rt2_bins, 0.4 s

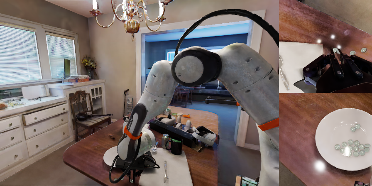R 543 49 13, 0 -1 -100, 87 50 0, 18. Camera 123 515 621, 61 -77 -20, -78 -62 0

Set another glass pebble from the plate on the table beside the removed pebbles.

0 141 117 167 124 130 111 114
